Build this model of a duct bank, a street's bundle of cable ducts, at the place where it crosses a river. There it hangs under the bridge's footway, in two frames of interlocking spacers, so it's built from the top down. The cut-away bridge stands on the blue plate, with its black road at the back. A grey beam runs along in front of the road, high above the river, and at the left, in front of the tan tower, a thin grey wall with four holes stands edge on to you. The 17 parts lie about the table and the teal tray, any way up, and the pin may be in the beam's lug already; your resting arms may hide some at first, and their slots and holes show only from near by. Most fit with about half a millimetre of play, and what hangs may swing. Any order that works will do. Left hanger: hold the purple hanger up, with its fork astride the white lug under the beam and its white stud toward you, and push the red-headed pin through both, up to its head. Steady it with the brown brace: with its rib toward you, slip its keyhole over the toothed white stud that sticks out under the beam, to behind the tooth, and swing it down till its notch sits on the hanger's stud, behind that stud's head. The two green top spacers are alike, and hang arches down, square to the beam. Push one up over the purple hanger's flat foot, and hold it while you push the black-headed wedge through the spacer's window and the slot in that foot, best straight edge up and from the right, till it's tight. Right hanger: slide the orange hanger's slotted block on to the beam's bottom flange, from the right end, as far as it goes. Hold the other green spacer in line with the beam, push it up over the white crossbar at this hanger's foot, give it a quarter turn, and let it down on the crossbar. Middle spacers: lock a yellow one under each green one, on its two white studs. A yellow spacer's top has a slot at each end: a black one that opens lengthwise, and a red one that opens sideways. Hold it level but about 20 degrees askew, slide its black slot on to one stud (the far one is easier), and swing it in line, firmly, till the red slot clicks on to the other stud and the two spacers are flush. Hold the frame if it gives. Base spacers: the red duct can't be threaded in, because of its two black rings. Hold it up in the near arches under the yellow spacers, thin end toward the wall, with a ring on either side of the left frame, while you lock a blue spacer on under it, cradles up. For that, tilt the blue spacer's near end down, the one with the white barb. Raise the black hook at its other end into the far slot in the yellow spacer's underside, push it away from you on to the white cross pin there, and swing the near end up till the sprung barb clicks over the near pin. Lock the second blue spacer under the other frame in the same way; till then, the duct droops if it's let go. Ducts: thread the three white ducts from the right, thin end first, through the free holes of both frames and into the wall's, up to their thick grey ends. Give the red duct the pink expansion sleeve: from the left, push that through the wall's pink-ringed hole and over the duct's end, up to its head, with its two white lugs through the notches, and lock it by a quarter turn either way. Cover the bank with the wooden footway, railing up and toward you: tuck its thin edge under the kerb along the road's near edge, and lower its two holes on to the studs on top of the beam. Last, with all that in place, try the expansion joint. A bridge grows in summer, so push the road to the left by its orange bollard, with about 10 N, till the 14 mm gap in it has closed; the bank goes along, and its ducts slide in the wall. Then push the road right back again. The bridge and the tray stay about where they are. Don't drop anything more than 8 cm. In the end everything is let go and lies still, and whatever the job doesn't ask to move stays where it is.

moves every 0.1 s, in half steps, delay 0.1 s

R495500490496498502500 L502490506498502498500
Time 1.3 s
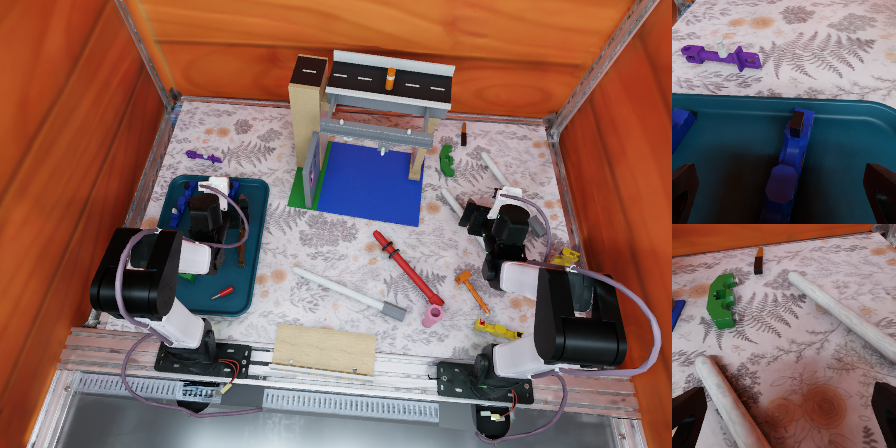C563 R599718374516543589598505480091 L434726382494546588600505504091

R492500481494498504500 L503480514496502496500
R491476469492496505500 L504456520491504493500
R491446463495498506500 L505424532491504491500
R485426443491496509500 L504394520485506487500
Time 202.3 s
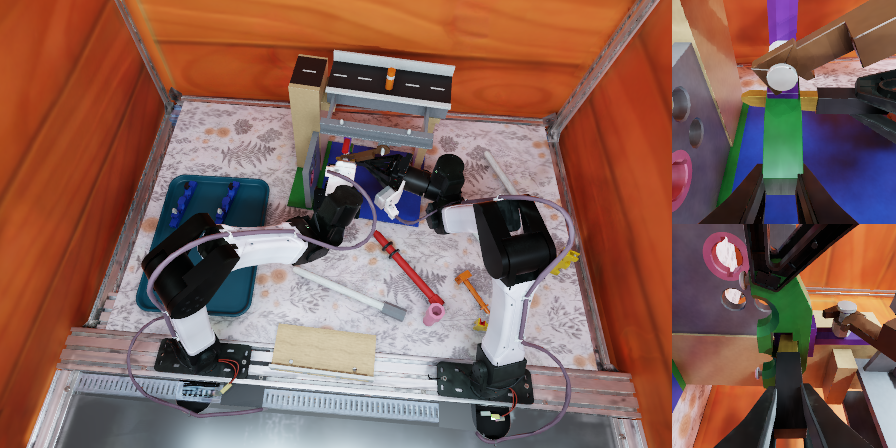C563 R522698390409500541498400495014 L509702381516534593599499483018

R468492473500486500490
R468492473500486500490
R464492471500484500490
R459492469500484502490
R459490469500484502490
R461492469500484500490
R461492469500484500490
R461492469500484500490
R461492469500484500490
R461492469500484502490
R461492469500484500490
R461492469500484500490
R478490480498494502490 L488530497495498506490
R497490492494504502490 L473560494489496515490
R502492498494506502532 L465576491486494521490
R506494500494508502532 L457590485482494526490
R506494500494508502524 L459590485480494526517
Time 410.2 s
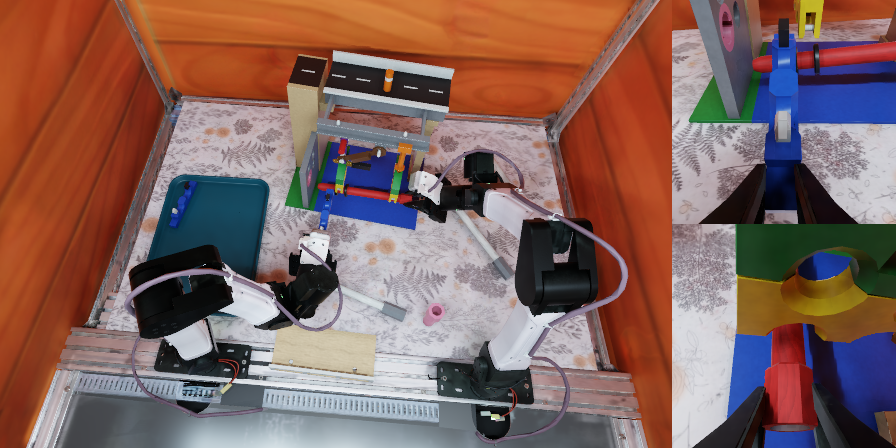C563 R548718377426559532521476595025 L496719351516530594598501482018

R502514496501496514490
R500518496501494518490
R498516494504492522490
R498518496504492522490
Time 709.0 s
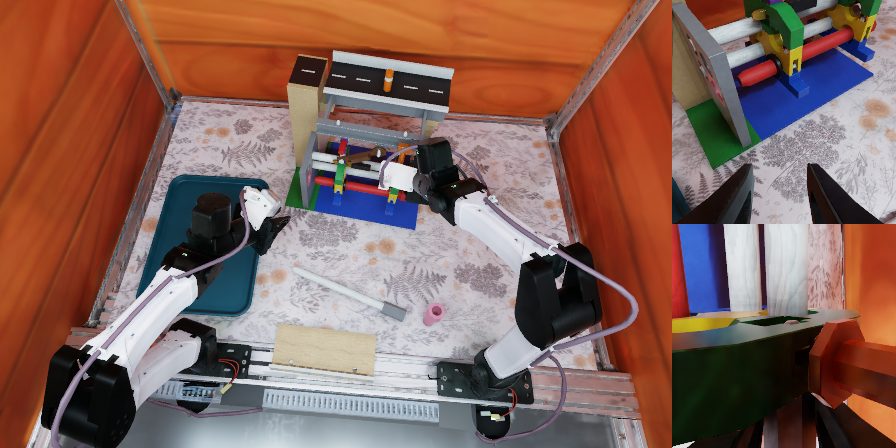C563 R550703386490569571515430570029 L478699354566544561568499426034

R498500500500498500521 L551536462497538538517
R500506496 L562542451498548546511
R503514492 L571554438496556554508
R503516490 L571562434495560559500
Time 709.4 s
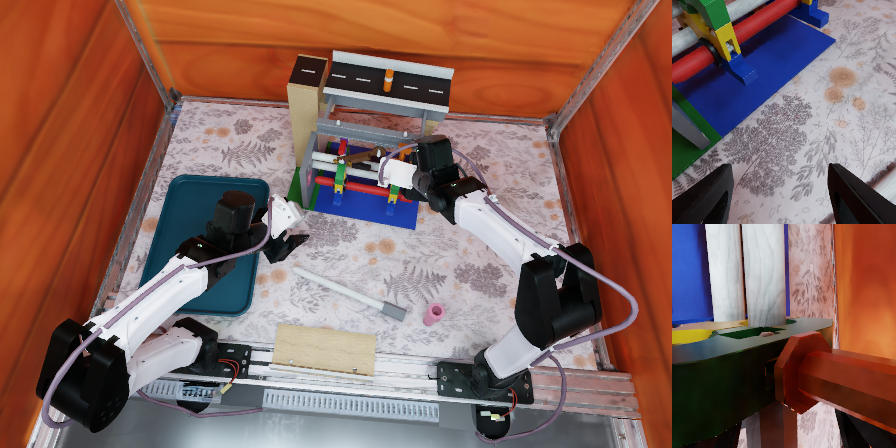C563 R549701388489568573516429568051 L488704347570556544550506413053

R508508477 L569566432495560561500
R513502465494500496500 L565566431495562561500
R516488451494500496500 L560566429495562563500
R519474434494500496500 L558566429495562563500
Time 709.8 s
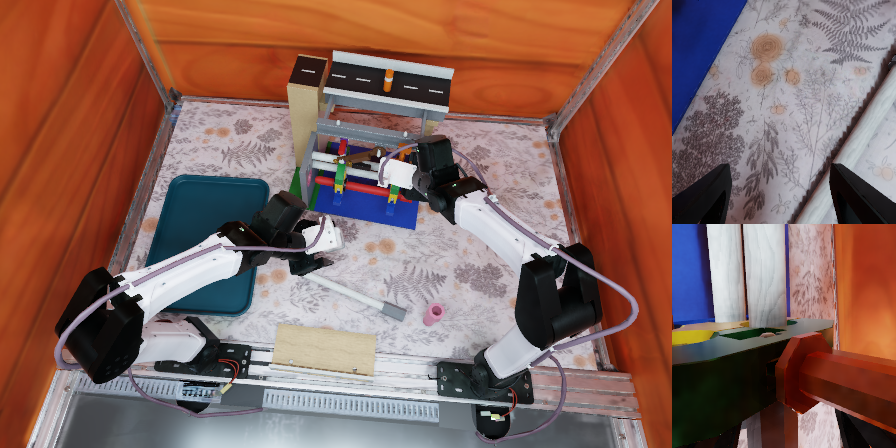C563 R549701387489568573516429568051 L503713337563575518515511402055

R517474438494500496500 L554562429495562561500
R516484449494502496500 L548560428495562559500
R517508462492502495500 L533550435494554553500
R516522469490504495500 L519544442494548547500
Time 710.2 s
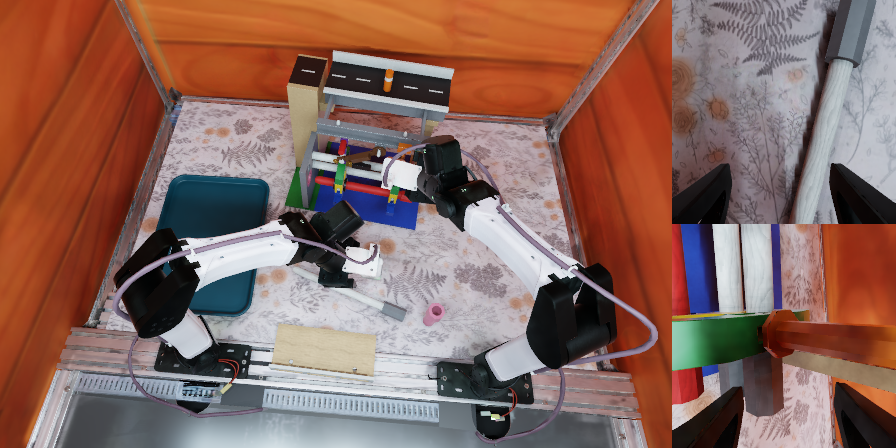C563 R550694382487566574516427567051 L518720326545589499480509402055

R514522475490504495500 L500532456493534539500
R512518481492504495500 L489524467494524531500
R512516481492502495500 L478516478496516524500
R513516483492502497500 L475514484496510520500
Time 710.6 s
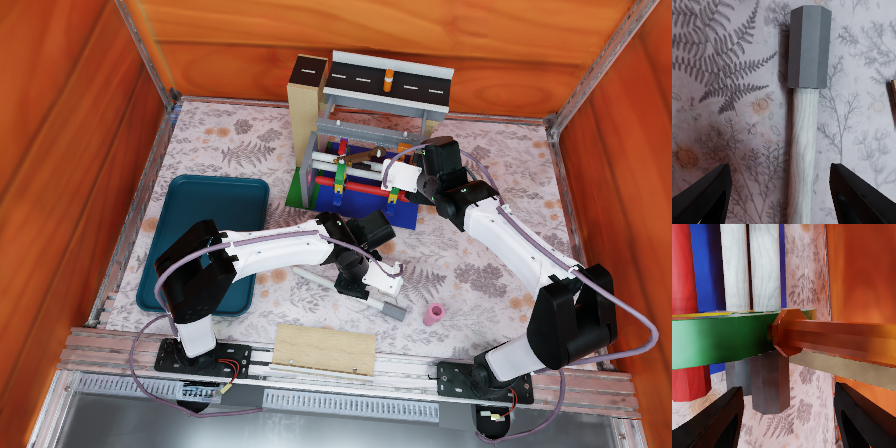C563 R549694382487567574516428568051 L523723322535593492464505407055

R513516483492502497500 L475514488497506516500
R513514483494502496500 L477514490497506514500
R513514483494504495500 L477514490497504514500
R515514483494504495500 L477514490497504514500
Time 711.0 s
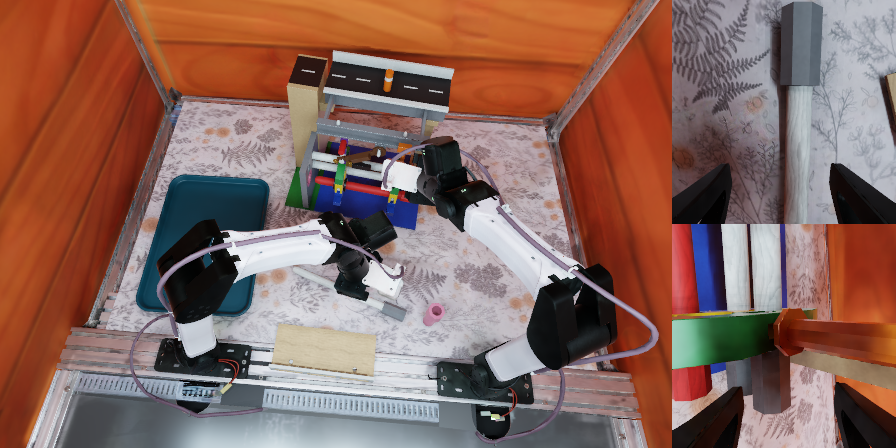C563 R550694382487567573515428568051 L523723321532594490461504408055

R513514485494502496500 L481512491497504512500
R511510487496502496500 L487508493497504508500
R509506489 L494502496
R506500496
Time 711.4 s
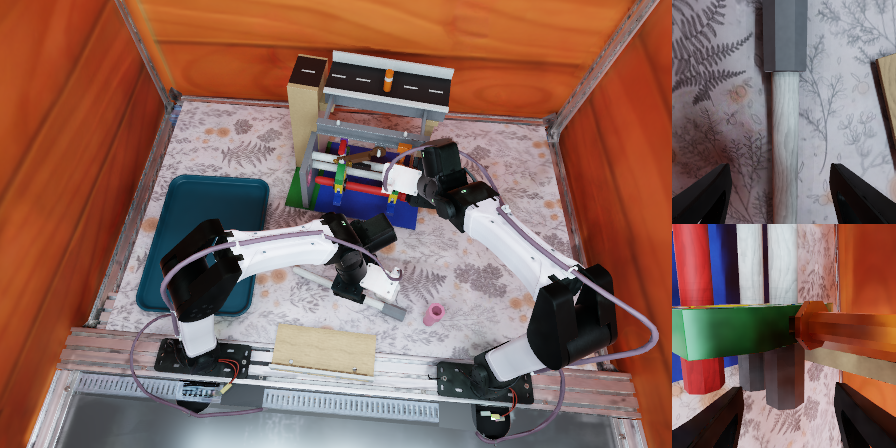C563 R550696380488569571515430570051 L520725320526596489459500409055

R504496500
R504496502
R502498502
hold
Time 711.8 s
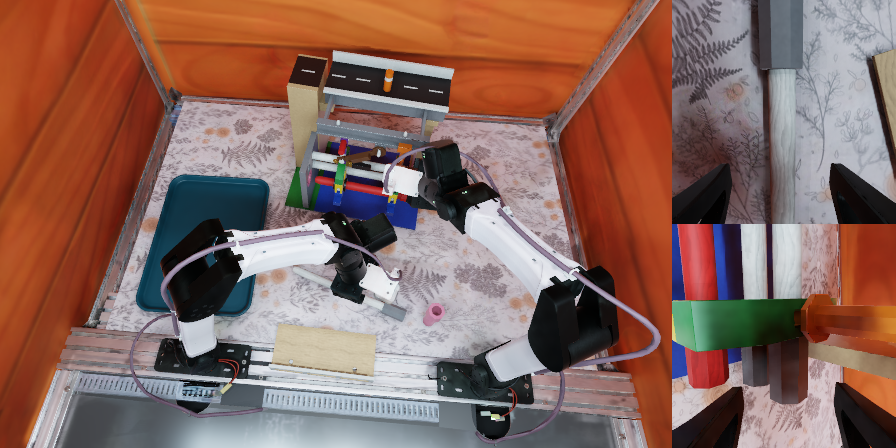C563 R551696379489569571515430570051 L520725319526596488459500409055

hold
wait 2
L506512496498498496500
L509522491496498494500
L513536489496498494500
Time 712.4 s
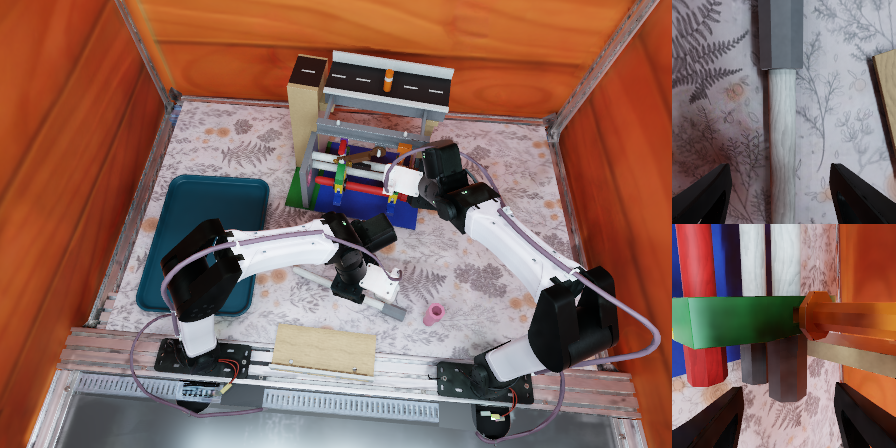C563 R551696379489569571515430570051 L520725319526596488459500409055

L511546485496498494500
L509542485494498495500
L509534489498496496500
L510528495
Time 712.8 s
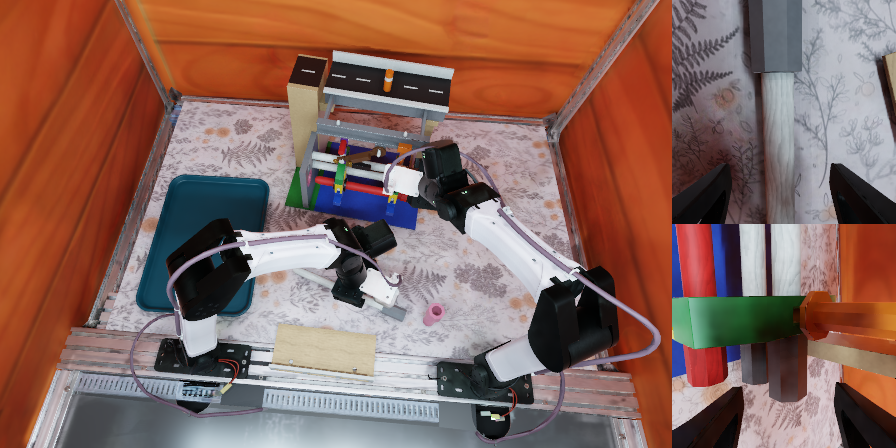C563 R551696379489569571515430570051 L521730319526596488458500409055

L508528495500496498500
L504530494
L503530492
L503530492
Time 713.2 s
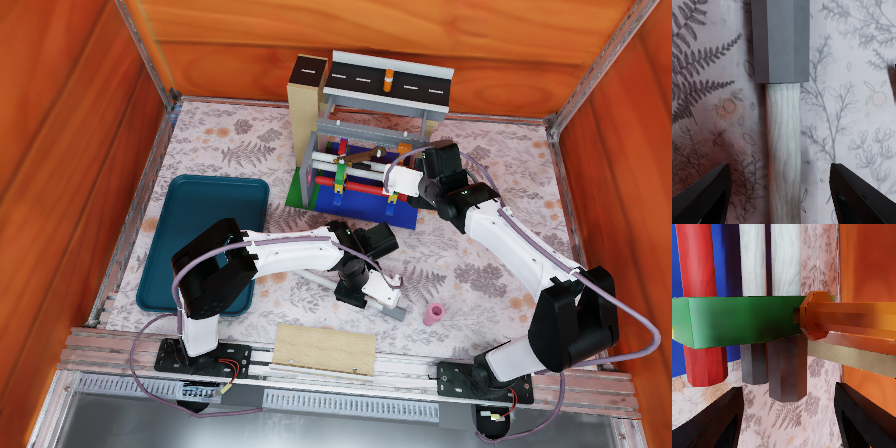C563 R551696379489569571515430570051 L522732319527596488458501409055

L502528494
L502526496
L500520496
L498516496
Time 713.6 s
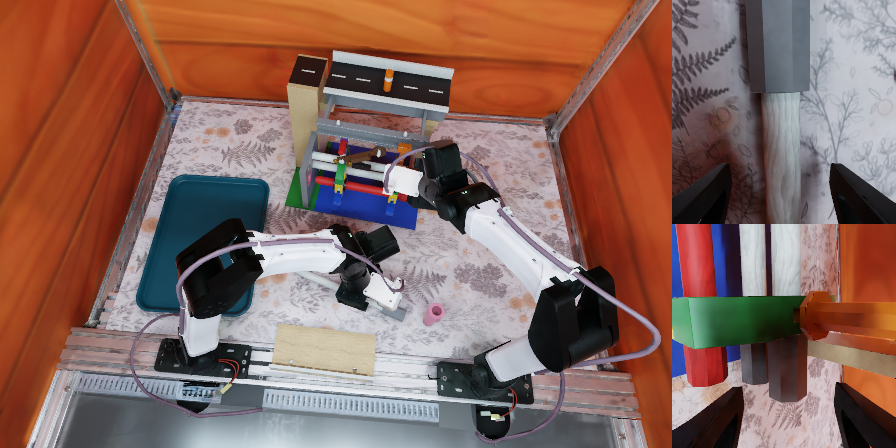C563 R551696379489569571515430570051 L523734318527596488458501409055

L496514496
L496514496
L496514494
L496512496
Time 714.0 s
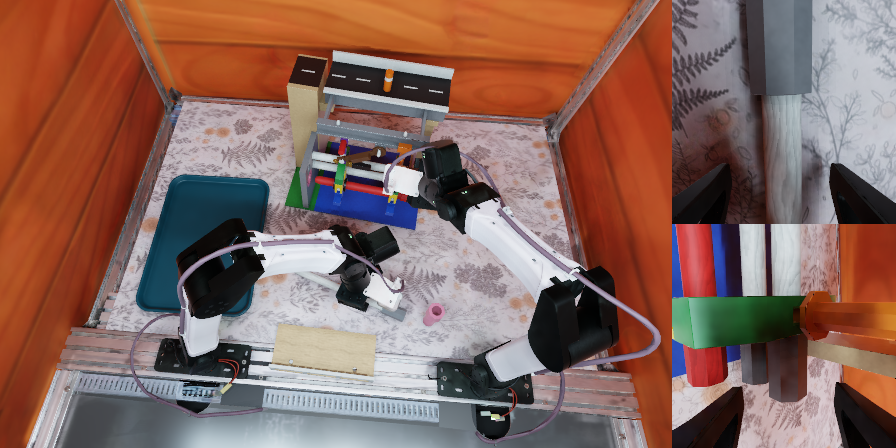C563 R551696379489569571515430570051 L523735318527596488458500409055

L500506498
hold
hold
hold
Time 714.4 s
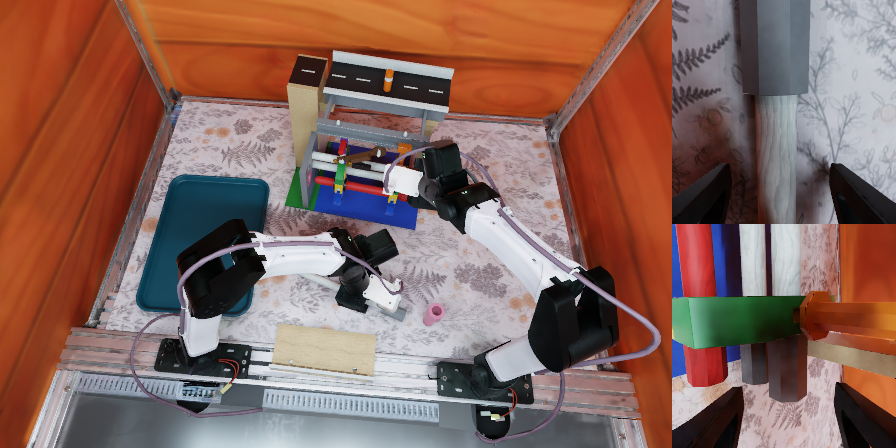C563 R551696379489569571515430570051 L523736318527596488460500408055

hold
hold
L498500500500502502460
L498500500500502502460
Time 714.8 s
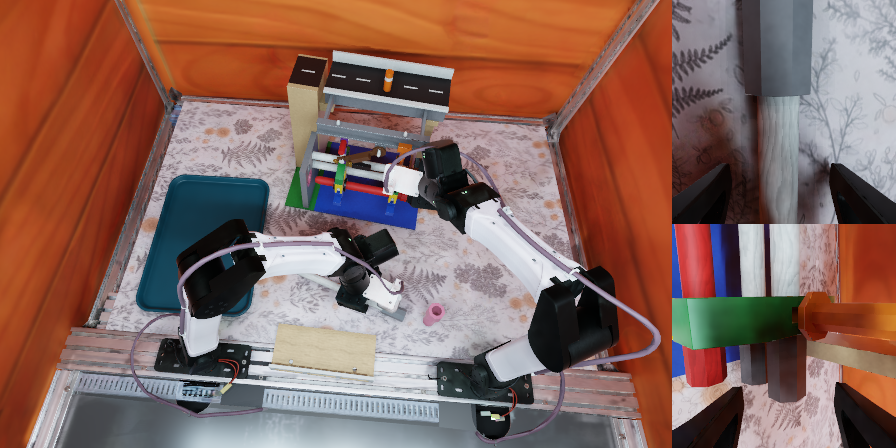C563 R551696379489569571515430570051 L523736318527596489460500408055

L498500500500502502464
L498500500498502502481
L498500500498502500481
L500500500500502500481
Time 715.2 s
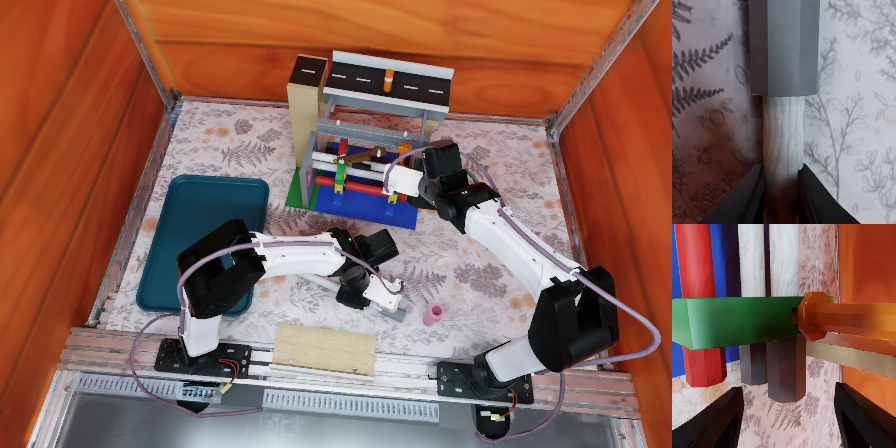C563 R551696379489569571515430570051 L523736318527596489460501408019

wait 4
R498500496497500508500 L502478500
R497500492495502514500 L502458502
R497498482490508527500 L502436500
R498494474487512539500 L502418502
R501490462482520556500 L498400498
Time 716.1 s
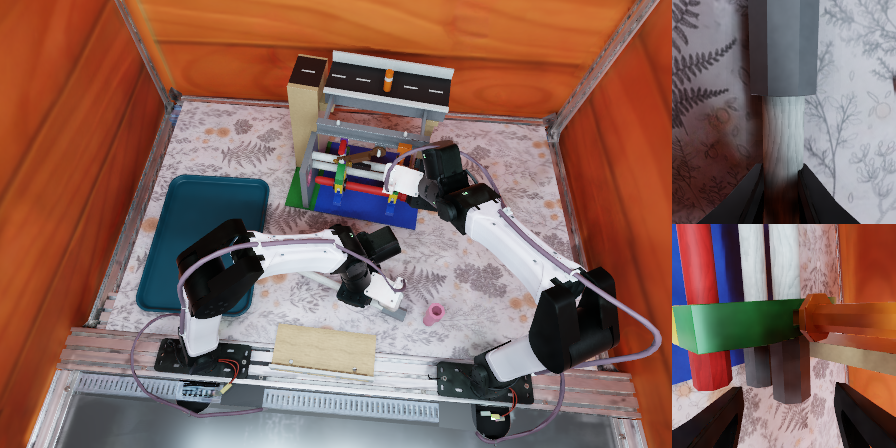C563 R550696379487569571521432570051 L523733318526596488459499409019

R506492453477526568500 L494384496
R504490452476530578500 L494394496501500492490
R498486452477530584500 L494414495501500492490
R494484450475530588500 L489444493
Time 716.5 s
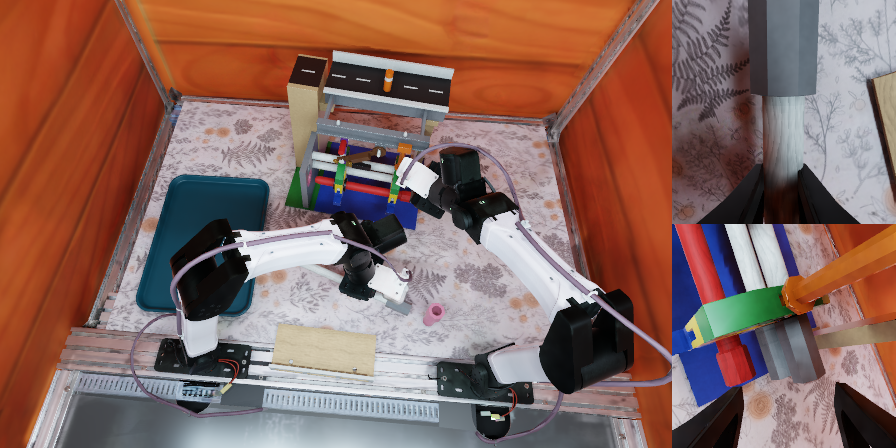C563 R552694373476568569550447569051 L524722318526596488459500409019

R492480452475530590500 L494458495
R492478452475530590500 L496466506502498494490
R492478452475530592500 L499470514502498494490
R492476452475530592500 L499460538505492492490
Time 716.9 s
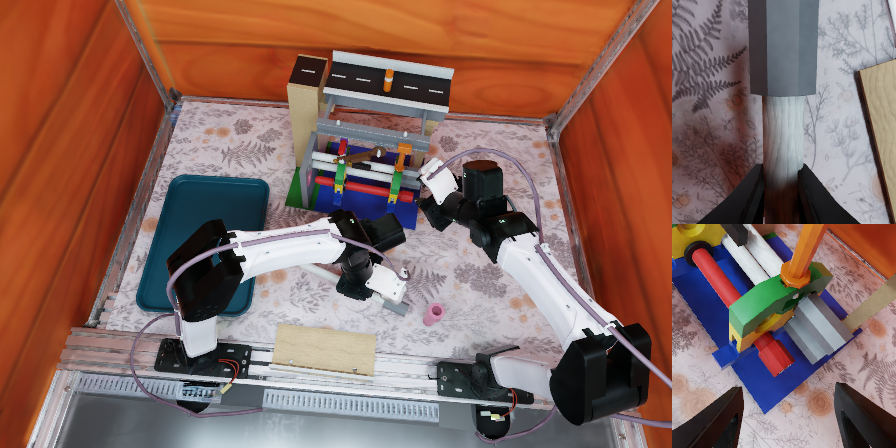C563 R554693365462563568577480561051 L522721318523596487459498409019

R492474454475530592500 L497450562509488491490
R492470456475528590500 L488438599513480491490
R492470456477528590500 L478430622517474491490
R494470456477528590500 L463428637520470494490
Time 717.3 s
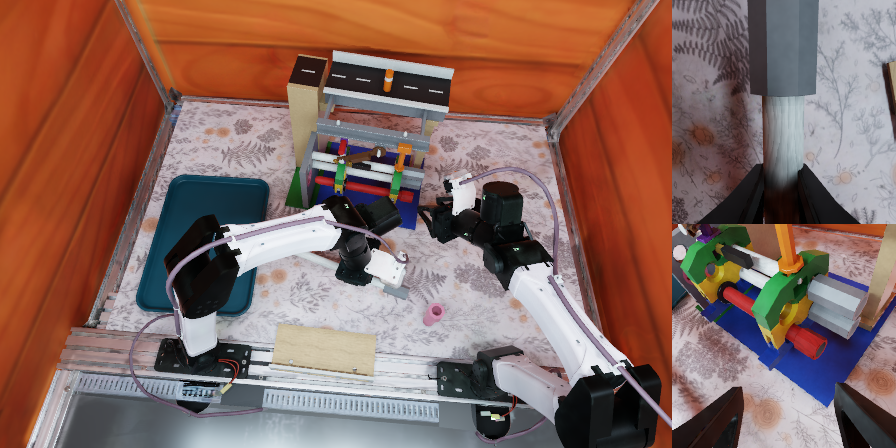C563 R554691357451552570587522545051 L522716327527596492465502406019

R494470454477528590500 L451430638520470496490
R499468458477532590500 L461434616514476495490
R503466462479534588500 L477440592507480489490
R505470461477534588500 L526444554496490480490
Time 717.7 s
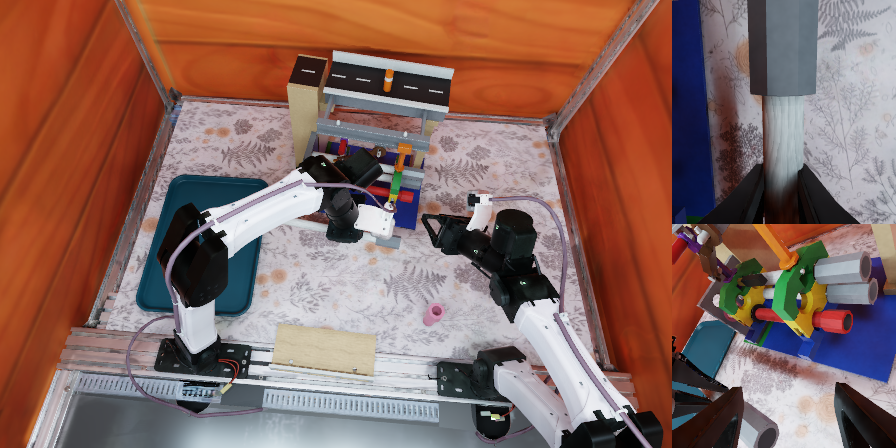C563 R555690348445538574575560525051 L516706348532595505480511403019

R507474461477532586500 L568444527488498471490
R508480469476530576500 L602444498479506464490
R506484475477526566500 L617444478473508458490
R505490486482522548500 L594452472475506464490
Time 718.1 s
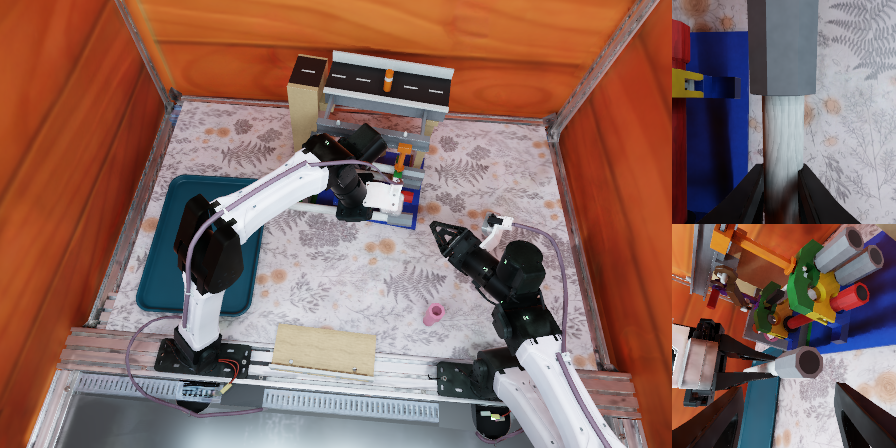C563 R556687341445523580548588508051 L525701356541591503483511402019

R507498491485518533500 L574460468480504472490
R508502499489512519500 L542468475484502479490
R508504503493508511500 L527470484489500485490
R506506505494506504500 L519472490491498487490
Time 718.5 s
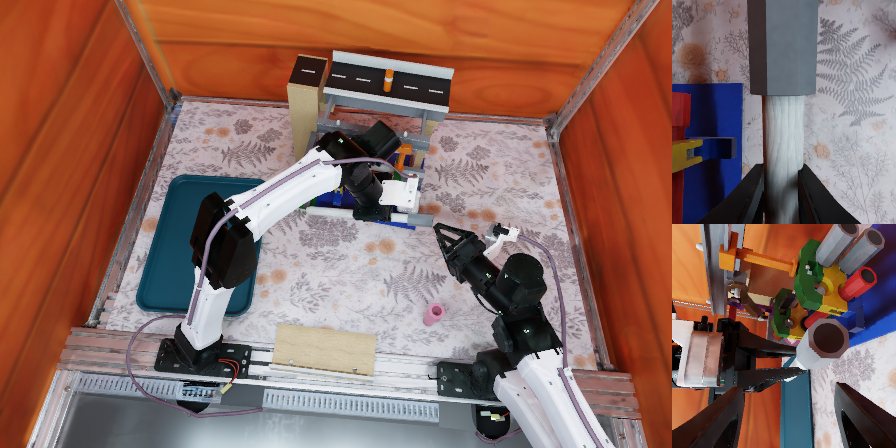C563 R556686339447518583532595499051 L534699353549587495480505402019

R504504504 L517472493493498489490
R504504504 L515474491493498489490
R502504504 L513474493495498490490
R502504502 L511478493495498490490
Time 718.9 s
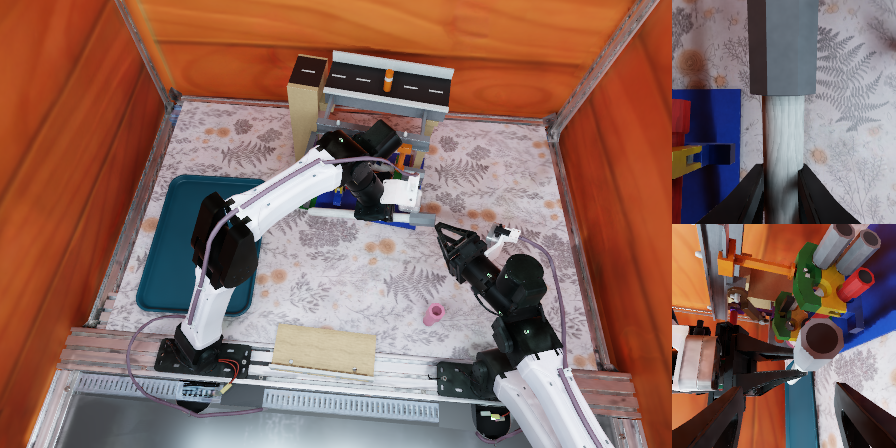C563 R556686339448518583529596497051 L535698353550586493481504402019

L508482495498498494490
L506488498
L504490500
L502492500
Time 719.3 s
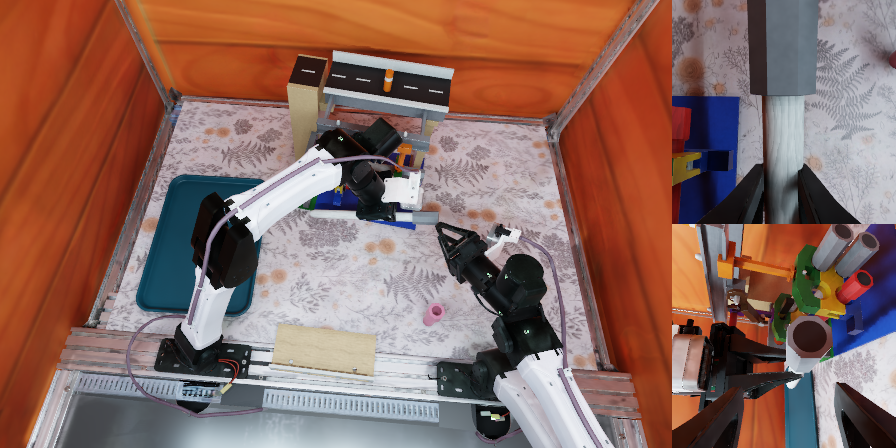C563 R557686339448518584530596497051 L536696352553585492482502402019

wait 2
R494498504502496498500
R491496509504492498500
R489498513506492498500
R489494517506494498500
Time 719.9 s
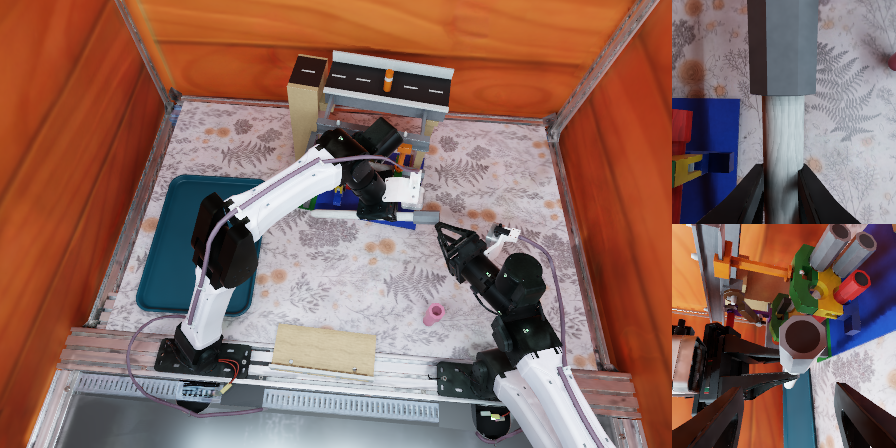C563 R556687340448520583530595496051 L536696352553584492482502402019

R487490515508492499500
R489490517508492499500
R489478519512492501500
R488466519514492501500
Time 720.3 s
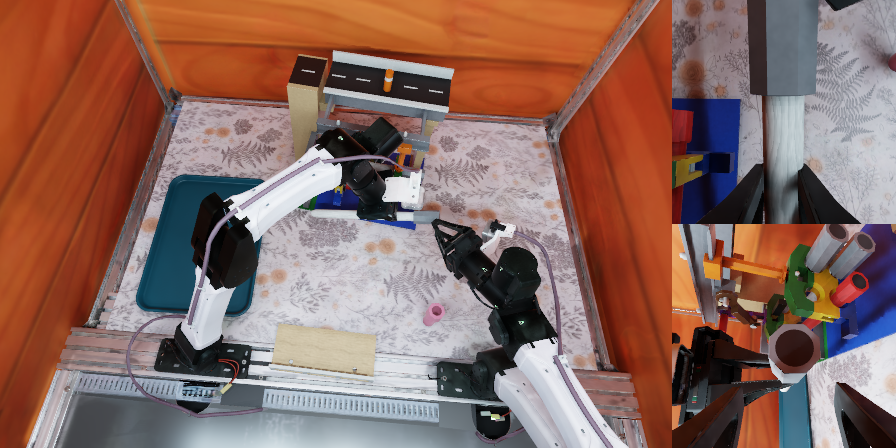C563 R556688342448521583532595496051 L536696352553584492482502402019

R491466519514496501500
R493466519512500503500
R493466519512500503500
R493468519510500503500
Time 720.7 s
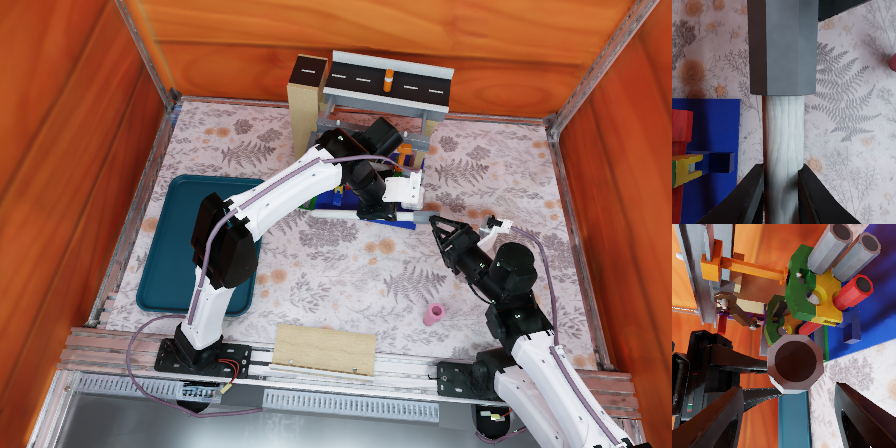C563 R555688344447520583532595497051 L536696352553584492482502402019

R491468517510500503500
R491468517510500503500
R493466517510500503500
R493468519510500503500
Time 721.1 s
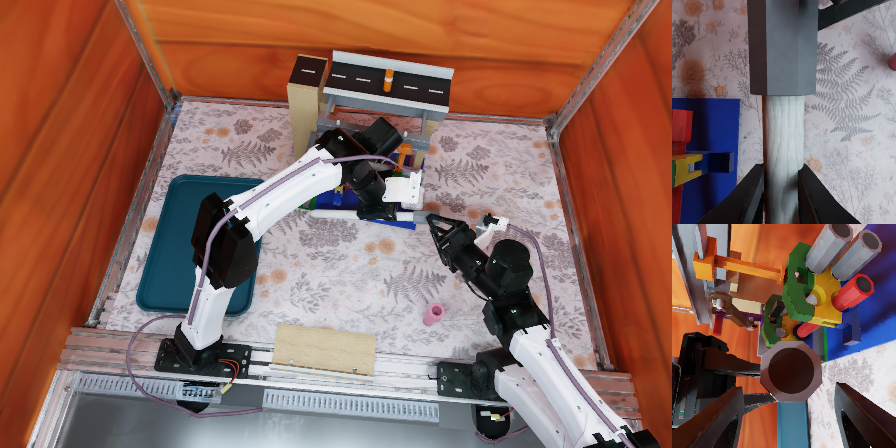C563 R554690346447521582532595497051 L536696352553584492482502402019

R493464519510500503500
R491464519510500503500
R491466517510502503500
R493468517510502503500
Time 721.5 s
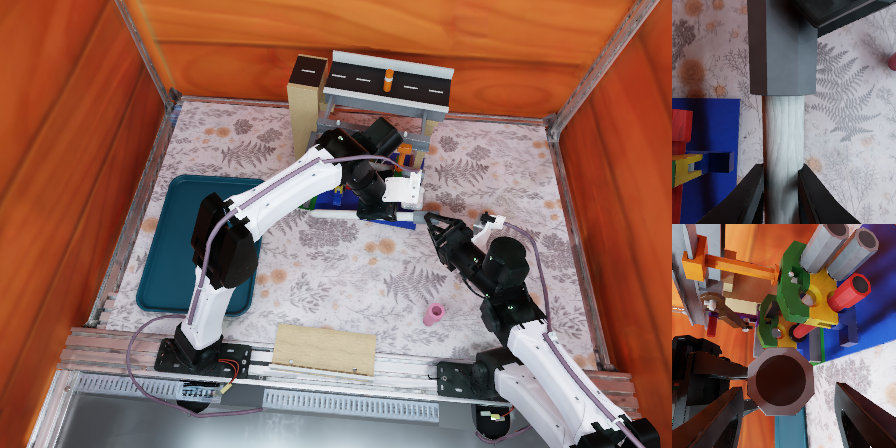C563 R553691347447522582533594496051 L536696352553584492482502402019

R493470517508502503500
R495476516506502504500
R495480512504500504500
R497478510504500504500
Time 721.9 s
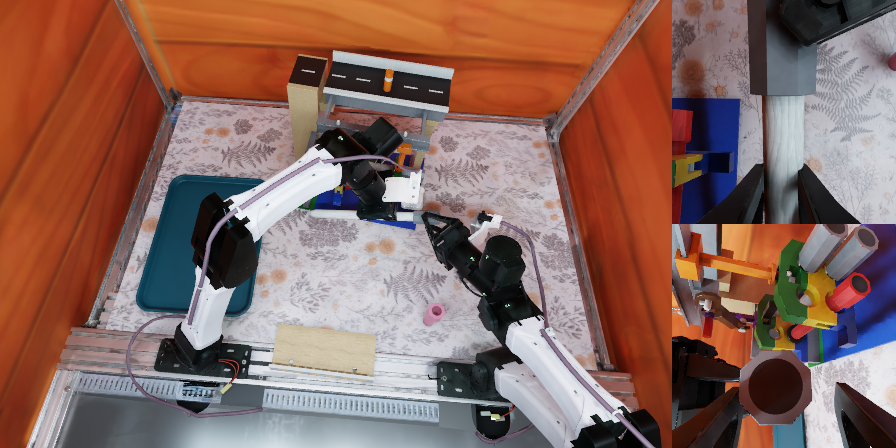C563 R552692348447523582534594495051 L536696352553584492482502402019

R497476510506500504500
R497476510506500504500
R497476510506500504500
R499474508506500504500
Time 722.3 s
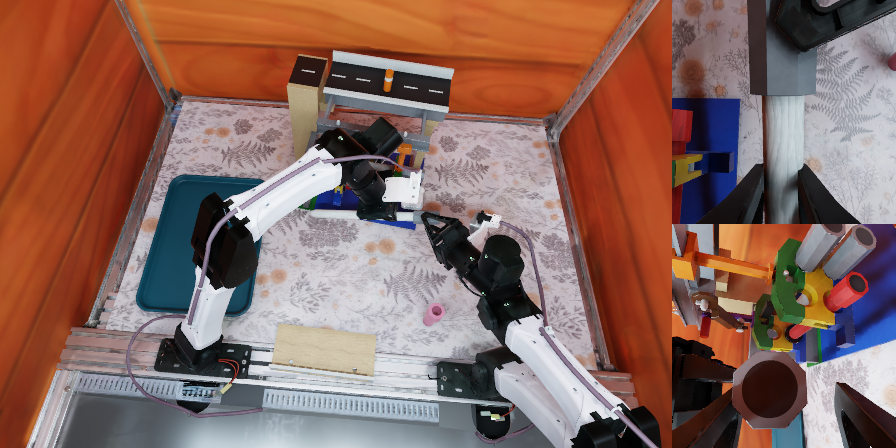C563 R552693348447523582534594495051 L536696352553584492482502402019

R499472508506500505500
R497472508506500505500
R499474508506500504500
R498478506506500504500
R498480504
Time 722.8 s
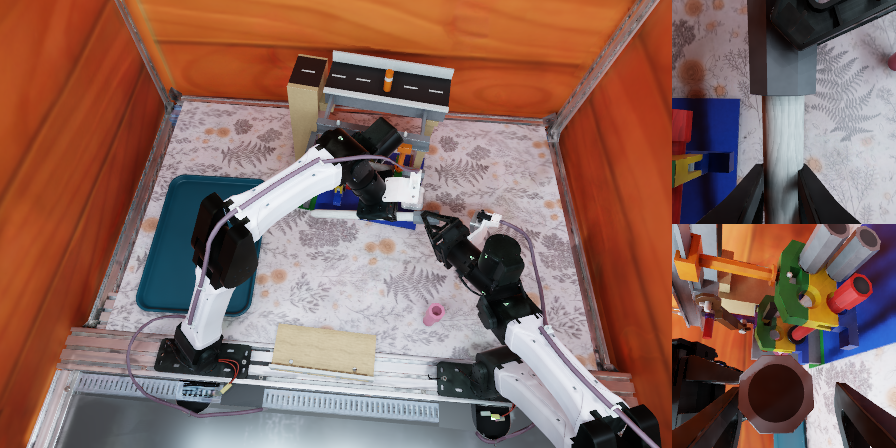C563 R552691349447522582533594496051 L536696352553584492482502402019

R498486504
R500492502
hold
hold
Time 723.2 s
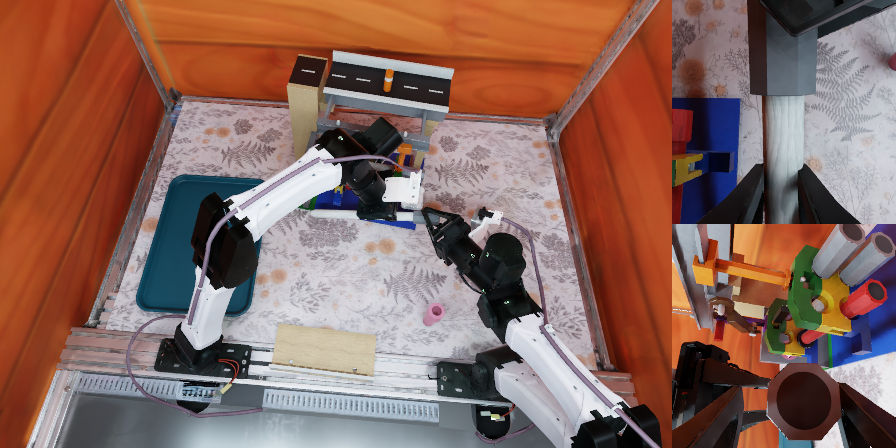C563 R552689350447520583532595498051 L536696352553584492482502402019

hold
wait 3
R500502498498500500460
R500502498498500500460
R498500498500500500467
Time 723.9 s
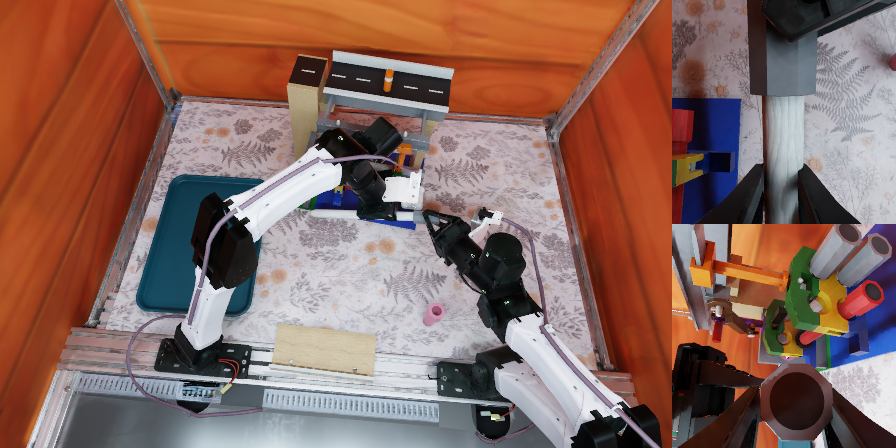C563 R552690350448520583532595497031 L536696352553584492482503402019

R498498498500500500472 L500504498
R498498500500500500472 L500504500
R500498500500500500472
hold
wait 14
